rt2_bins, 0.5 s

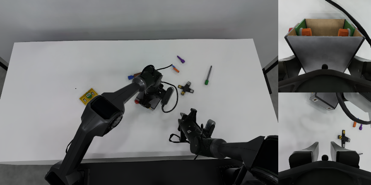R 243 -134 109, 65 12 -75, 74 -30 60, 23. L 353 -5 58, -3 -2 -100, 84 -55 -1, 84. Camera 20 38 954, 38 2 -93, -1 -100 -2

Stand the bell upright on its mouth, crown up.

0 128 128 128 128 128 128 199 129 128 128 128 128 130 143
